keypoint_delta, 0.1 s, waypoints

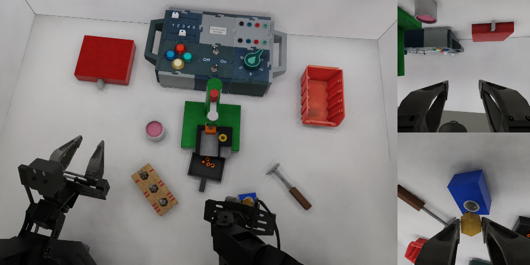R 127 701 33, 35 89 30, -93 29 21, 24. L -225 590 154, 23 31 92, -97 0 24, 45. Camera 774, 1 96 29, 100 -1 0

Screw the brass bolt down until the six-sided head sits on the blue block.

R517491509449521495492504478 L499500500497499502506499499
